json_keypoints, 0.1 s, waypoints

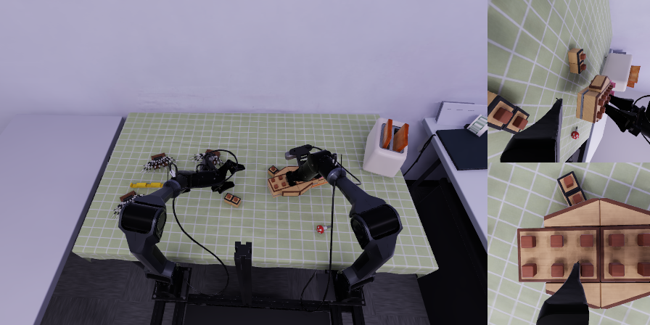R 353 -161 122, 28 11 -95, 34 -94 -1, 77. L 352 86 139, 41 -76 -50, 24 -44 87, 91. Camera -195 18 1016, 57 4 -82, 3 -100 -2
{"right": {"points": [320.2, -174.2, 236.8, 336.7, -115.0, 122.8, 370.0, -206.1, 121.6]}, "left": {"points": [302.4, 177.4, 199.0, 365.1, 61.7, 186.7, 338.1, 110.1, 91.0]}}

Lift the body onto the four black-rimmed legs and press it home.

{"right": {"points": [361.3, -126.7, 254.1, 377.1, -78.6, 141.8, 411.2, -122.7, 141.5]}, "left": {"points": [302.4, 177.7, 199.6, 365.4, 62.2, 187.1, 338.0, 110.7, 91.4]}}
